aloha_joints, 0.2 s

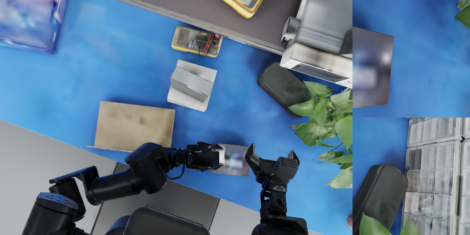R joints 23 -11 -11 -160 -24 83 -4, 352 -237 246, 79 11 -61, 15 -99 1, 107. L joints 4 14 -49 -122 -17 55 -35, 268 -115 106, 22 -73 -65, -95 -30 1, 42. Camera 278 38 1279, 6 2 -100, 33 -94 0
[0.071, 0.253, -0.851, -2.129, -0.295, 0.953, -0.607, 0.39, 0.404, -0.200, -0.200, -2.795, -0.420, 1.444, -0.075, 1.00]

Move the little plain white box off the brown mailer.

[-0.015, 0.181, -0.916, -1.994, -0.295, 0.907, -0.624, 0.33, 0.404, -0.200, -0.200, -2.795, -0.420, 1.444, -0.075, 1.00]
